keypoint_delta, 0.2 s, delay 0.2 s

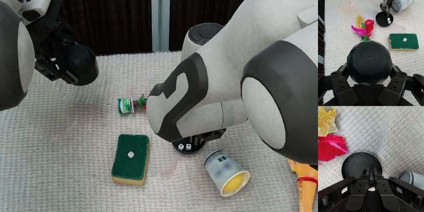R 83 918 550, 0 100 -2, 82 -1 -58, 6. L -180 794 655, 57 82 -7, -11 0 -99, 69. Camera 955, 0 82 57, 100 0 0

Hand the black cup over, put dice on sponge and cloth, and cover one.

R498507507500500503500501503 L500500500502500519498500481
